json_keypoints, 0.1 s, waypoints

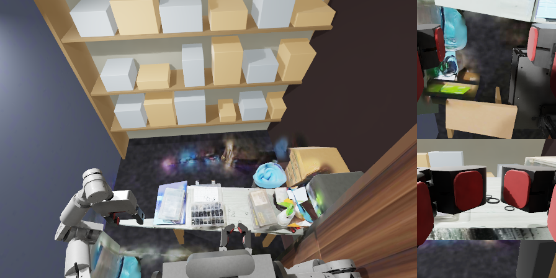R 353 -131 50, 99 -12 -4, -12 -99 -1, 2. L 376 428 144, -1 0 -100, -4 -100 0, 106. Camera -47 22 1266, 65 -3 -76, -7 -100 -2
{"right": {"points": [234.2, -116.8, 54.8, 354.6, -120.1, 50.4, 351.9, -142.2, 50.2]}, "left": {"points": [377.8, 427.3, 264.3, 373.9, 364.6, 144.3, 378.9, 490.5, 144.4]}}

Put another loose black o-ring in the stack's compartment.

{"right": {"points": [236.2, -116.5, 66.2, 356.5, -121.1, 62.0, 354.1, -140.9, 61.7]}, "left": {"points": [377.4, 427.1, 264.3, 373.4, 364.3, 144.3, 378.5, 490.2, 144.4]}}
